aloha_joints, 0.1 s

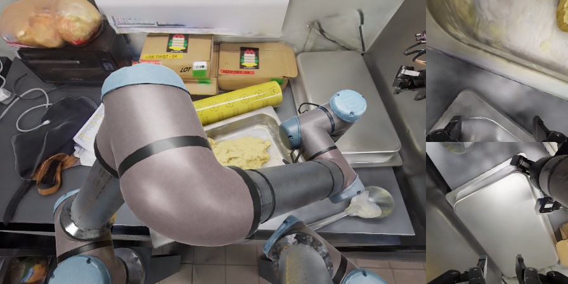R joints 51 -115 121 -124 -83 -13, 434 -431 338, 44 -20 -88, 41 91 0, 40. L joints 24 -50 86 -131 -89 -17, 414 -314 26, 6 -9 -99, 75 66 -2, 88. Camera 81 2 769, 43 4 -90, 4 -100 -3
[0.413, -0.877, 1.493, -2.290, -1.555, -0.297, 1.00, 0.883, -2.004, 2.114, -2.165, -1.441, -0.227, 0.45]

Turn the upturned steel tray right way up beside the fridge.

[0.433, -0.895, 1.455, -2.233, -1.583, -0.289, 1.00, 0.883, -2.004, 2.114, -2.165, -1.441, -0.227, 0.46]
